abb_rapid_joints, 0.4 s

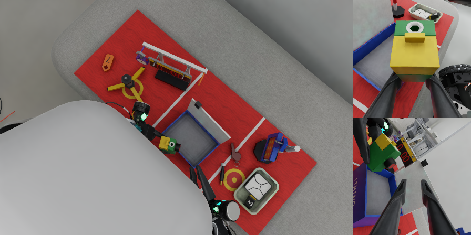R joints -24 -62 74 -27 -17 -30 -13, 175 -65 166, 49 87 6, 49 -33 81, 20. L joints 3 31 -32 -28 -24 -22 25, 174 28 112, 40 -83 -40, -87 -48 12, 28. Camera 168 -14 795, 11 11 -99, 69 -72 0
T_ROB_R: MoveAbsJ [-23.6,-61.7,73.8,-27.0,-17.0,-30.5,-13.5], vmax, fine, tool0;
T_ROB_R: g_MoveTo 20.1;
T_ROB_L: MoveAbsJ [3.2,31.1,-31.9,-27.8,-24.2,-22.4,24.9], vmax, fine, tool0;
T_ROB_L: g_MoveTo 27.9;

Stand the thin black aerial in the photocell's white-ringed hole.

T_ROB_R: MoveAbsJ [-14.6,-63.1,67.5,-31.9,0.7,-25.8,1.5], vmax, fine, tool0;
T_ROB_R: g_MoveTo 21.5;
T_ROB_L: g_MoveTo 0.0;
